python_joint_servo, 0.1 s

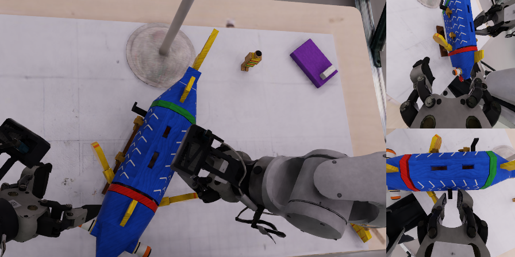R joints -27 -49 -21 -111 -35 24 26, 281 -3 132, 31 53 -79, 88 -48 2, 26. L joints 114 -43 -79 -107 33 -29 -26, 241 184 155, 34 -73 -59, -54 -66 52, 90. Camera 147 199 852, 26 -28 -92, -8 -96 27
right.servo_j([-0.465, -0.861, -0.358, -1.943, -0.615, 0.426, 0.455])
right.gripper.move(0.026)
left.servo_j([1.982, -0.756, -1.373, -1.867, 0.578, -0.504, -0.450])
left.gripper.move(0.090)

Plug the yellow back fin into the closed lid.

right.servo_j([-0.465, -0.859, -0.359, -1.951, -0.616, 0.428, 0.457])
right.gripper.move(0.027)
